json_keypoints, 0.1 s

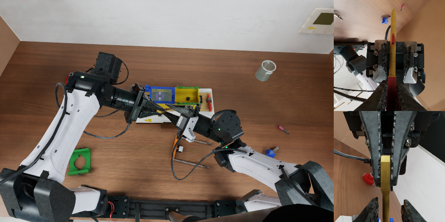R 267 27 254, 38 92 8, 68 -34 65, 21. L 253 52 277, -2 -89 -46, 68 -35 65, 7. Camera -32 33 836, 45 0 -89, 3 -100 2
{"right": {"points": [222.0, -83.7, 243.5, 253.3, 33.9, 240.3, 281.4, 20.0, 266.9]}, "left": {"points": [254.5, 158.4, 332.3, 261.8, 47.3, 285.8, 243.5, 56.6, 268.4]}}

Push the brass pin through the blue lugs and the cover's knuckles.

{"right": {"points": [212.9, -104.3, 239.2, 242.5, 13.8, 235.0, 271.6, 0.0, 262.1]}, "left": {"points": [254.8, 158.4, 333.4, 259.8, 48.4, 284.7, 246.3, 55.4, 271.7]}}
